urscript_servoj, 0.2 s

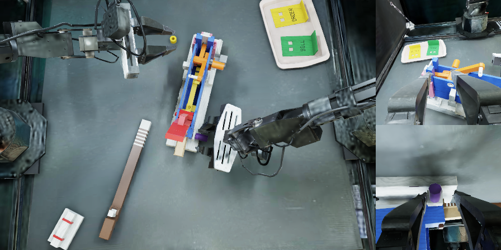R joints 10 11 32 -34 23 -126, -28 -25 40, 13 48 -86, -96 26 0, 34. L joints 29 -6 45 42 -34 -27, 156 34 206, 12 -97 -22, -99 -10 -9, 23. Camera -199 8 874, 24 0 -97, -4 -100 -1
servoj([0.1694, 0.1843, 0.5565, -0.5910, 0.3950, -2.1957]) # right
rq_move(113) # right
servoj([0.5123, -0.1058, 0.7928, 0.7370, -0.5879, -0.4656]) # left
rq_move(157) # left

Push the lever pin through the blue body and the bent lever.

servoj([0.1633, 0.1847, 0.5673, -0.5880, 0.4033, -2.1953]) # right
rq_move(101) # right
servoj([0.6511, -0.0747, 0.8592, 0.9696, -0.7684, -0.5063]) # left
rq_move(154) # left
